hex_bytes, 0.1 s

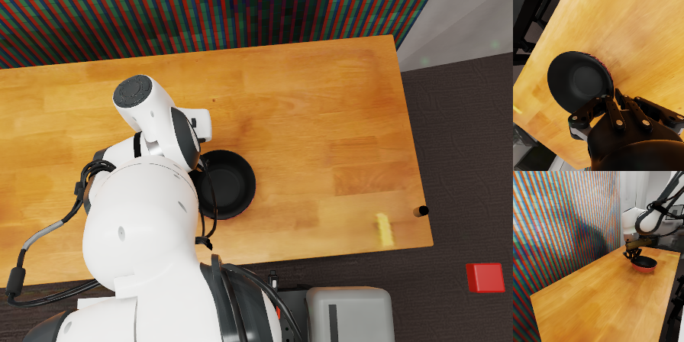R -150 934 244, 14 99 -10, -79 17 59, 17. Camera 1012, 0 97 23, 100 0 0

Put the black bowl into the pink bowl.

80080079F7FC8027F5569
